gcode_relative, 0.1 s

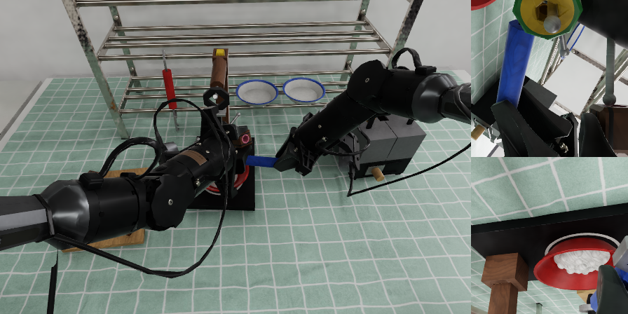R 387 -70 107, 15 52 -84, -96 27 0, 20. L 367 11 185, 79 -50 -35, 49 19 85, 27. Camera 0 29 528, 69 -2 -72, -3 -100 -1

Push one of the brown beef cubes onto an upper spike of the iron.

T1 G91 G1 X0.0 Y0.0 Z0.0 A0.0 B0.0 C0.0 S0.0
T2 G91 G1 X0.9 Y0.5 Z-0.6 A0.0 B0.0 C0.0 S20.6
